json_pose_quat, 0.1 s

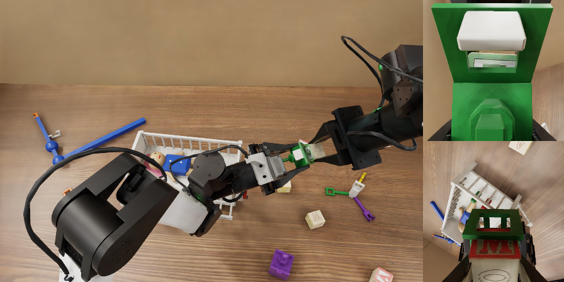R 348 -169 231, 24 52 -82, -85 -30 -44, 29. L 358 -142 192, 29 -94 18, -85 -34 -40, 39. Camera 7 -5 703, 60 6 -80, 5 -100 -4
{"right": {"position": [0.348, -0.169, 0.231], "rotation": [0.295, -0.805, 0.513, 0.039], "gripper": 0.029}, "left": {"position": [0.358, -0.142, 0.192], "rotation": [0.320, 0.425, -0.479, 0.699], "gripper": 0.039}}

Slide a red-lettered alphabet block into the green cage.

{"right": {"position": [0.351, -0.169, 0.230], "rotation": [0.272, -0.816, 0.510, 0.033], "gripper": 0.018}, "left": {"position": [0.360, -0.140, 0.192], "rotation": [0.318, 0.424, -0.478, 0.700], "gripper": 0.027}}
